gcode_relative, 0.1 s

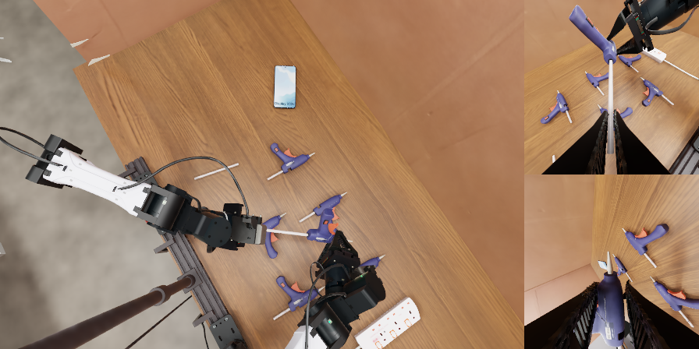R 382 -115 198, 52 60 -61, -57 -29 -77, 31. L 230 4 234, 63 -48 -62, -62 -78 -2, 6. Camera 218 -18 999, 11 17 -98, 85 -52 1

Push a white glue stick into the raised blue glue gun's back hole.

T1 G91 G1 X0.0 Y0.0 Z0.0 A0.0 B0.0 C0.0 S0.0
T2 G91 G1 X2.2 Y-2.0 Z4.9 A1.2 B1.3 C-0.1 S0.0
